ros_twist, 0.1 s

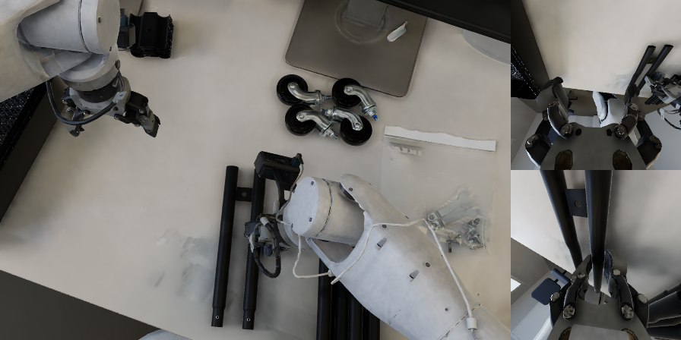R 356 74 24, -15 39 -91, 34 -84 -42, 21. L 395 327 172, -12 -5 -99, 34 -94 0, 101. Camera 221 12 898, 27 13 -96, 44 -90 0

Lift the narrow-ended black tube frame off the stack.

right_twist: {linear: {x: 0.003, y: -0.001, z: -0.011}, angular: {x: 0.00, y: 0.00, z: 0.00}}
right_gripper: {position: 0.000}
left_twist: {linear: {x: -0.004, y: -0.018, z: -0.014}, angular: {x: -0.08, y: 0.13, z: 0.09}}
left_gripper: {position: 0.101}
